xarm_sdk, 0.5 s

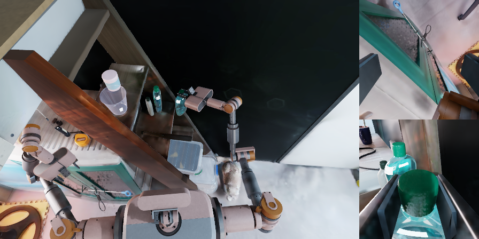R 639 -96 658, 62 74 -26, 77 -64 1, 29. L 266 481 561, 0 0 -100, -69 72 0, 78. Camera -82 -46 1490, 55 -3 -84, -8 -100 -2
right.set_servo_cartesian([638.6, -95.9, 657.5, 177.8, -74.8, 52.1])
right.set_gripper_position(312)
left.set_servo_cartesian([265.9, 481.5, 560.8, 179.9, 0.2, -136.2])
left.set_gripper_position(849)

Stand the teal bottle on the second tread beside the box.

right.set_servo_cartesian([649.2, -117.1, 587.9, 180.4, -74.7, 50.8])
right.set_gripper_position(0)
left.set_servo_cartesian([265.8, 481.5, 561.0, 179.9, 0.2, -136.2])
